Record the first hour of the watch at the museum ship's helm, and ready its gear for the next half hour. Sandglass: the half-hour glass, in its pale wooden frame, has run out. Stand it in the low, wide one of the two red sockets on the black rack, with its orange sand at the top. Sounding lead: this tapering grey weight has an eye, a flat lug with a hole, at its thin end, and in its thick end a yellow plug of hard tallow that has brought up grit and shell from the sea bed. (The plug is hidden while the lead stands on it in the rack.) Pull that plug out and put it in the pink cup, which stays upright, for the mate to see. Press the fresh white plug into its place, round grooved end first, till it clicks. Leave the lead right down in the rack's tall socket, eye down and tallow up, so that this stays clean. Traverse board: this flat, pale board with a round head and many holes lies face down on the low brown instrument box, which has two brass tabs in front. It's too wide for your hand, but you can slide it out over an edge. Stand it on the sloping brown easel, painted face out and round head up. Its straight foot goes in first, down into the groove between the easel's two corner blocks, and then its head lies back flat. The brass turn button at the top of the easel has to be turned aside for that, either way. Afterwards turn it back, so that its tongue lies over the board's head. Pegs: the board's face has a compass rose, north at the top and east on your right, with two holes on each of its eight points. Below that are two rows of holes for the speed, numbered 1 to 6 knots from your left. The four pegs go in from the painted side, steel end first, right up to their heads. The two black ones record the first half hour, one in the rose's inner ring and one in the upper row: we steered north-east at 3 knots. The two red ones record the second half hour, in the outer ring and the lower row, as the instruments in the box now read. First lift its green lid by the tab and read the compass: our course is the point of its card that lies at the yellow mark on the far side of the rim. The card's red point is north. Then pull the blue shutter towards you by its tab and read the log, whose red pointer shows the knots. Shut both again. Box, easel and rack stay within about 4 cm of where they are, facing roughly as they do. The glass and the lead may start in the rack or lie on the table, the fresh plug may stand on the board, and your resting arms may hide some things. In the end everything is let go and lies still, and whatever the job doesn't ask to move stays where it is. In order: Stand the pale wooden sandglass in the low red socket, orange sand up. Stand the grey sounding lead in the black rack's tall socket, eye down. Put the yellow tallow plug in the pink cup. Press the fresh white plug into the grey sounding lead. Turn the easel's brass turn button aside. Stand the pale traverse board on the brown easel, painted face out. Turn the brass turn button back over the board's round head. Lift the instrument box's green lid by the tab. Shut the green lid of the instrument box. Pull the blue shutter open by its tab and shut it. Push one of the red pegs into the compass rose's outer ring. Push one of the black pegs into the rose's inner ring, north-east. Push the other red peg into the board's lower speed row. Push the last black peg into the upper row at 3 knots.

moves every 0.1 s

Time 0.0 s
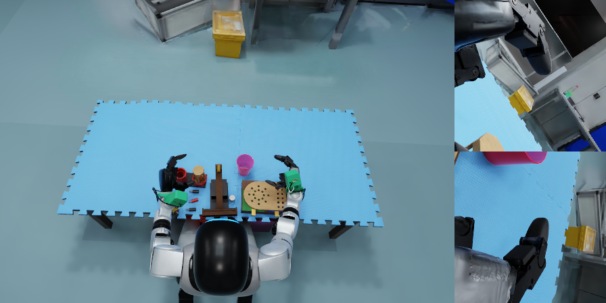C559 R552746376410518540537484591095e555724308 L471734369585511551528573437096e453734295

R493496497503497500500 L499505503493502503500
R486493494505493500500 L499510505487505507500
R477487490509489500500 L498512507482506509491
R473483488511487500500 L497511507481506509491
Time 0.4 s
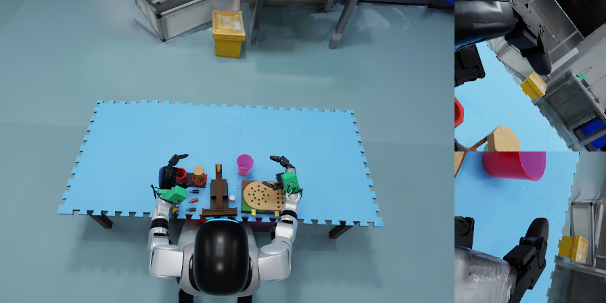C559 R547745374407517533529478593095e554727305 L471738370586526544518564426093e451733295

R470480485511487500500 L498509507482505508485
R468477483511487500500 L498507506483505508488
R475480486509490501500 L499504505488504506492
R475479485509490501500 L498503505488503505489
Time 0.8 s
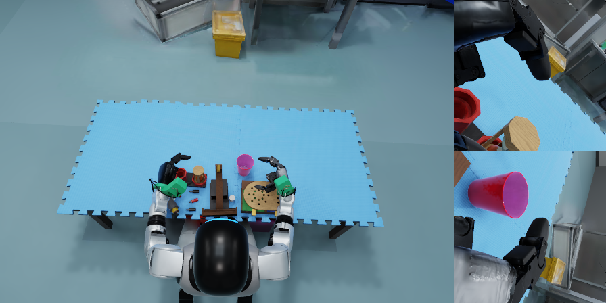C559 R537739368403515521515468594095e552732299 L471741371585542532508550414081e449732296

R474480483509489501500 L499503505488503505491
R473480482508490501500 L498502504488502505493
R475480483508490501500 L499502505487503506492
R477482483507491501500 L499502505487503507493
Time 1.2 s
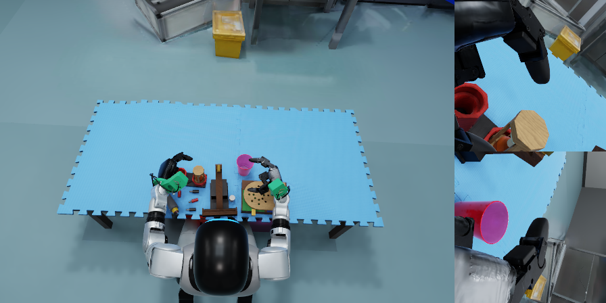C559 R529734363402514511505461592095e550734295 L471743372584550523502538408073e448730298

R480484485506492501500 L499502505488502506495
R488489491503496501500 L500505506486502507500
R495494496 L502505508484502509500
R499498499 L502506509482502510500
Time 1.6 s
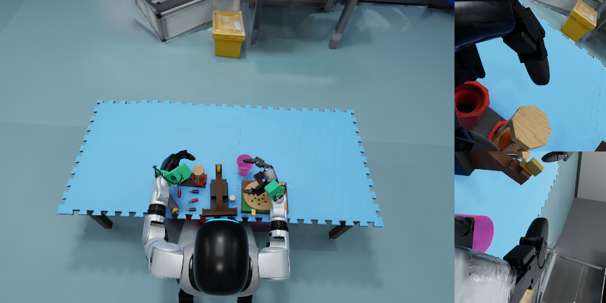C559 R524730360401514505498456590095e550735293 L472744374580559510495523403070e448727303

L502508508482501510500
L499506505488500507500
L500505503493499505500
L502504502496499503500
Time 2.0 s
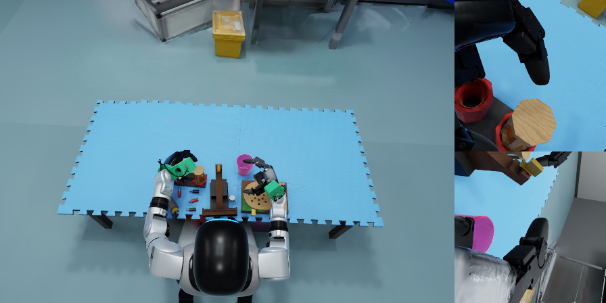C559 R524730360401514505498456590095e549735293 L474747375574567498492505400070e449724308

L503503504497500503500
L504503504497500502500
L505503504497500502500
L504501503498500502500
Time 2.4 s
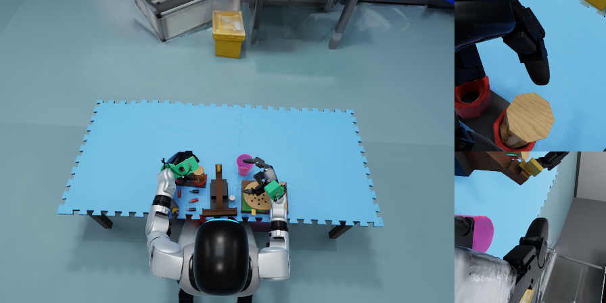C559 R524730360401513505499456590095e549735293 L476750376572569494491501400070e450724309

L502499503
L500497503
L500496503
L499495503
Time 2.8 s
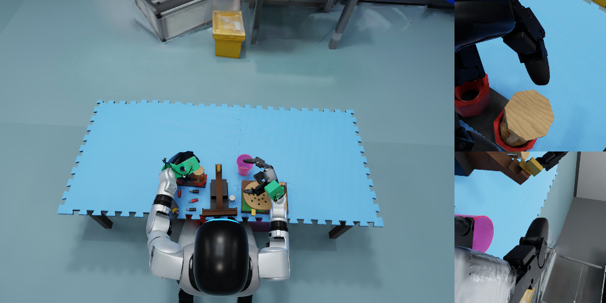C559 R524730360401513505499456590095e549735293 L476750376571570493491500400070e451723310

L499495503
L499496502
L499497502
L499498501
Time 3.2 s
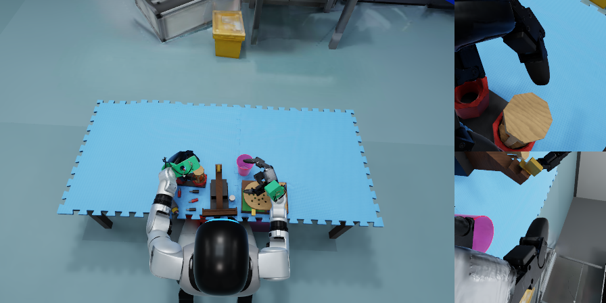C559 R524730360401513505499456590095e549735293 L476749376571570494491500400070e451723310

L500498501
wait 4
L502502499
L504504499
L506506498
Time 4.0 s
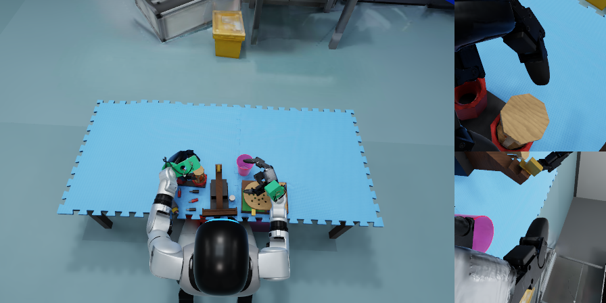C559 R524730360401513506499456590095e549735293 L476749377571570494491501400070e451723310

L505506498
L504507497
L504506497500499501500
L503506497
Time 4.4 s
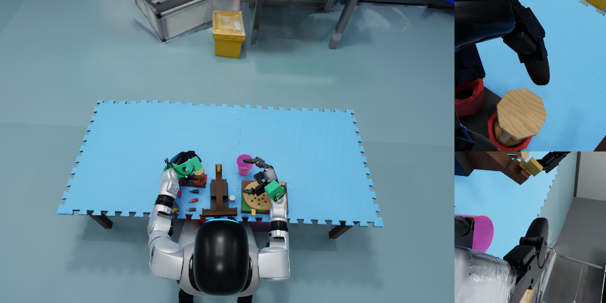C559 R524730360401513506499456590095e549735293 L478750376571570495492501400070e452724310

L502504498
L501503499499500500460
L502503499499500500460
L501504498499500500460
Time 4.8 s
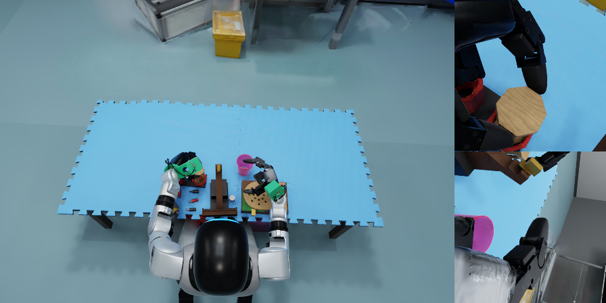C559 R524730360401513506499456590095e549735293 L478750376571570496493501400044e452724309

L501503499500500500460
L501502499500500500460
L500502499499500500460
L500502499499500500460
L500502499
L500502499
L500502499
L500502499
L500502499
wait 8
L500495500
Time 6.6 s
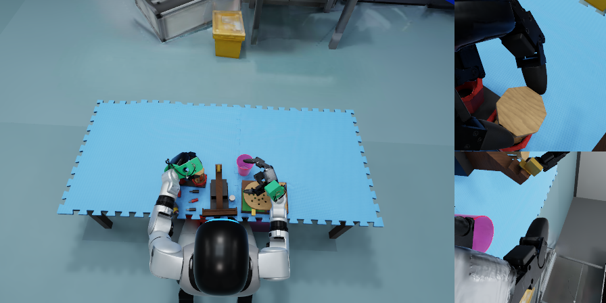C559 R524730360401513506499456590095e549735293 L478750376571570496493502400044e452724309

L500489501
L501483501
L500477502
L500473502503501499490
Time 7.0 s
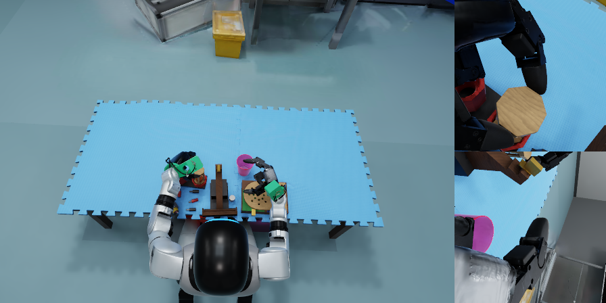C559 R524730360401513506499456590095e549735293 L478748375571570494493498400044e451724309

L500473501504501498490
L499475497505502496490
L498478494506502494490
L497479490506502491490
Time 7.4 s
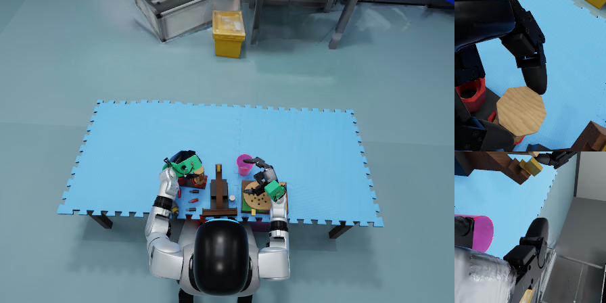C559 R524730360401513506499456590095e549735293 L479744373573568493491500400044e450724308

L498478487507502489490
L497476484509502488490
L497474481510502486490
L499470476511503484490
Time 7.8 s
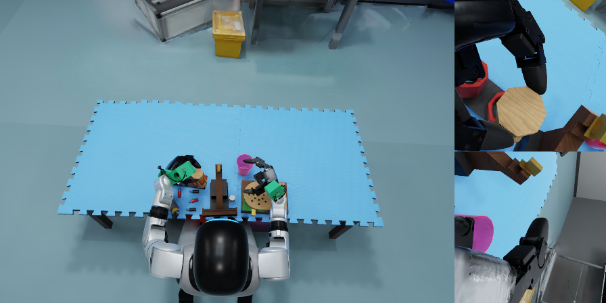C559 R524730360401513506499456590095e549735293 L478739366583556495490506401044e448729300

L501467473512504482490
L504467471513504481490
L507468470514504479490
L512473474515503479490
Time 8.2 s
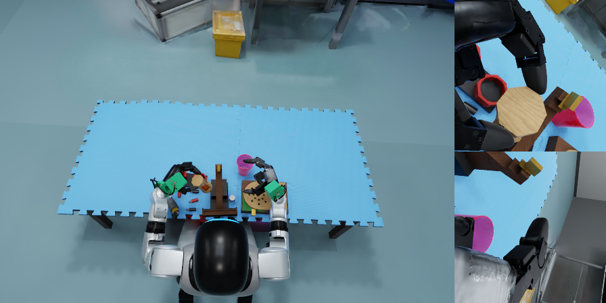C559 R524730360401513506499456590095e549735293 L480733355593536496489518402044e448734290

L515477479515502479490
L518479484515501480490
L519481486515501480490
R492500498502496500472 L518481491514500482490
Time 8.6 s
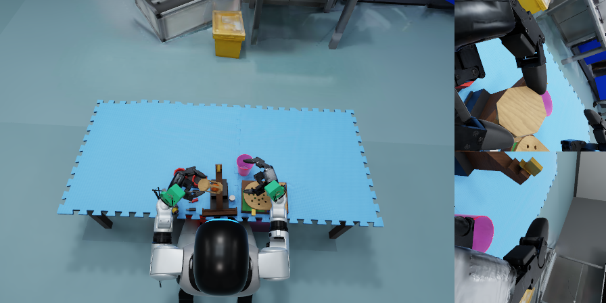C559 R524730360401513505499456590092e549735293 L486728349599512499495532406044e455738283

R486501497504494500472 L516483494513500484490
R482501497504492500479 L513487496510500487490
R487502497503494499490 L508491497507500492490
R489502498502496499500 L505492500506500494490
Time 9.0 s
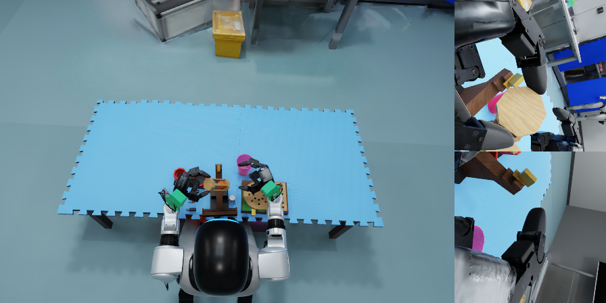C559 R520730359401512500494453588070e548735295 L490725349600499501501541409044e460739282

R489502498501498499500 L504492502506499494490
R488501499 L504491503506499493490
R489501499501498499500 L504490503506499493490
R490501499 L504490503506499493490
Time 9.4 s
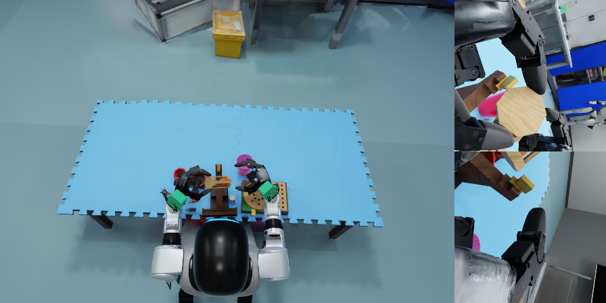C559 R517730359401512498493452588070e546735295 L491724350600492503506544410044e462739282

R490502499 L504490503506499493490
R491501499 L503491502505500495490
R494501500 L502493501504500497490
R496501500 L501494500503500498490
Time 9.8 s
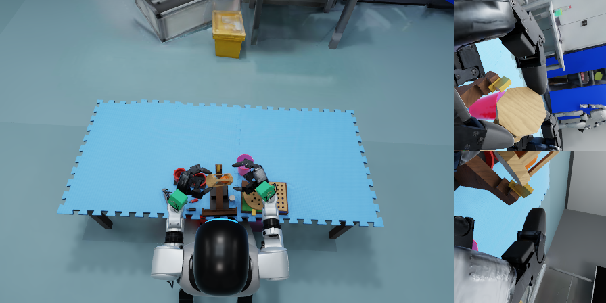C559 R515731359401512498492452587070e546736295 L491723351599488503509546412044e463739283

R497500500 L501494499503500499490
R497500500 L501494499503501499490
R498500500 L501494499503501499490
R498500500 L501495498
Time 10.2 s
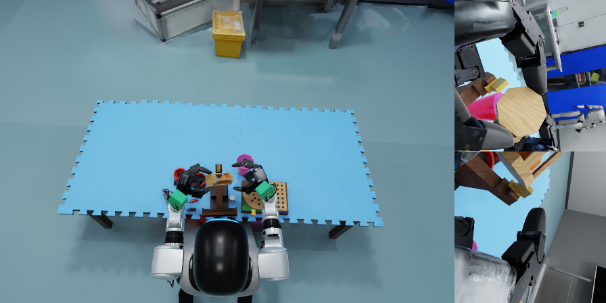C559 R515731359401512498492452587070e546736295 L491722351599487503509547412044e463739284

L501497499
L501498499
hold
hold
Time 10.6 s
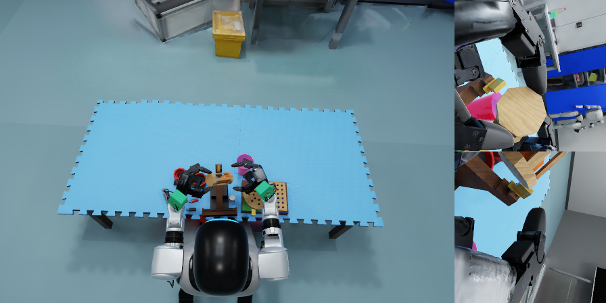C559 R514731359401513497492452587070e545736295 L491721351599487503509548413044e463739284

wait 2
R495501499500499500500
R491502499
R491502499
R493502499
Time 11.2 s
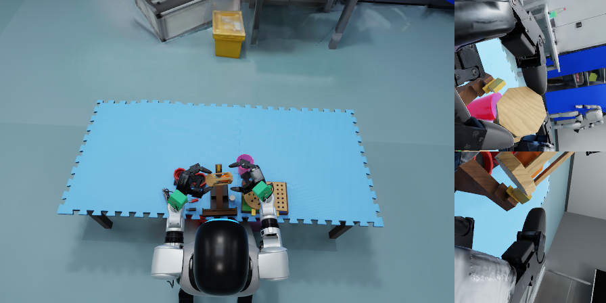C559 R512731358401512496491452587070e544736295 L491721351599487503509548413044e463739284

R493502499500500501500
R492503499
R494503500
R495502500
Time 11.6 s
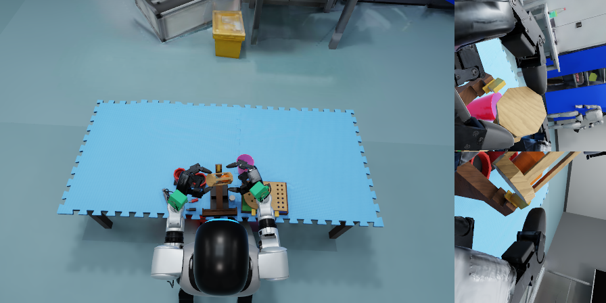C559 R510732358401512496491452587070e543736295 L491721351599487503509548413044e463739284

R495502500
R496501499
R498501500
R499500500500499500460
